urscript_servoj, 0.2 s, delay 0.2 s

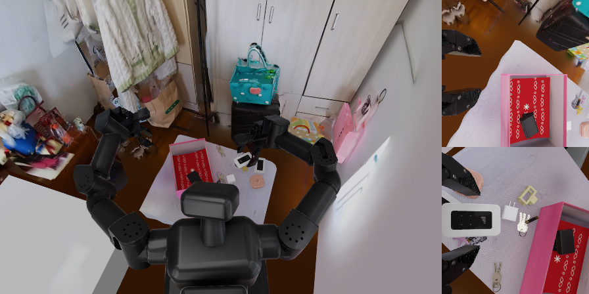R joints -92 -43 104 -83 -23 7 69, 487 -154 114, -16 30 -94, 90 44 -1, 58. L joints -71 45 -57 -61 3 22 -86, 587 316 170, 8 -42 -90, -98 -19 0, 25. Camera -184 -10 1304, 53 -2 -84, -3 -100 1
servoj([-1.6073, -0.7574, 1.8139, -1.4561, -0.4018, 0.1300, 1.2114]) # right
rq_move(76) # right
servoj([-1.2456, 0.7785, -1.0019, -1.0724, 0.0513, 0.3846, -1.4924]) # left
rq_move(177) # left

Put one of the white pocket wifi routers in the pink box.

servoj([-1.6282, -0.6580, 1.7946, -1.5420, -0.4316, 0.2702, 1.1803]) # right
rq_move(204) # right
rq_move(174) # left
